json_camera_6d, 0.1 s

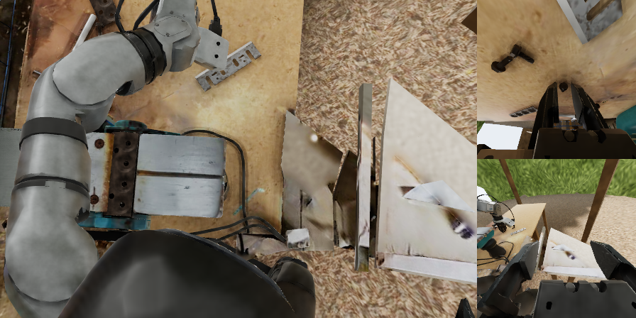R 281 161 511, 4 -91 42, 100 6 3, 80. L -124 -158 784, -25 14 96, -14 97 -18, 21. Camera 761, 0 -16 -99
{"right": {"position": [0.281, 0.161, 0.511], "rotation": [0.051, -0.413, -0.909, 0.998, 0.060, 0.029], "gripper": 0.080}, "left": {"position": [-0.124, -0.158, 0.784], "rotation": [0.958, 0.176, 0.228, -0.137, 0.974, -0.178], "gripper": 0.021}}

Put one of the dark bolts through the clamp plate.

{"right": {"position": [0.281, 0.161, 0.511], "rotation": [0.051, -0.414, -0.909, 0.998, 0.060, 0.029], "gripper": 0.080}, "left": {"position": [-0.124, -0.157, 0.784], "rotation": [0.960, 0.168, 0.226, -0.129, 0.975, -0.179], "gripper": 0.000}}
